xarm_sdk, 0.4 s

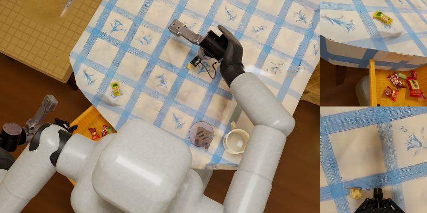R 486 44 14, 9 18 -98, 98 -21 5, 1. L 66 339 -55, 50 -48 -72, -35 -87 33, 4. Camera 46 -26 1400, 16 8 -98, 45 -89 0
right.set_servo_cartesian([485.9, 44.0, 13.6, 176.8, -11.0, 78.4])
right.set_gripper_position(8)
left.set_servo_cartesian([66.2, 338.9, -54.9, 155.2, -37.2, -6.4])
left.set_gripper_position(45)

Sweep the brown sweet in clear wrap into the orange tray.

right.set_servo_cartesian([457.2, 51.2, 9.5, 178.0, -10.6, 76.5])
right.set_gripper_position(22)
left.set_servo_cartesian([66.4, 338.8, -54.7, 155.2, -37.2, -6.4])
left.set_gripper_position(0)
